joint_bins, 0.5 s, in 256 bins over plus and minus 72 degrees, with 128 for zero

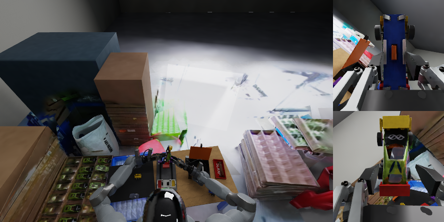R joints -27 45 -43 75 104 12 -57, 514 -36 324, 42 86 29, 70 -11 -70, 66. L joints 23 -57 26 -60 -83 17 69, 530 11 339, 11 -96 24, -71 10 70, 40. Camera -68 -8 1436, 71 1 -71, 1 -100 0

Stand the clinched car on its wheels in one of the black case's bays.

129 130 128 128 128 127 130 90 128 128 128 128 128 128 128 76
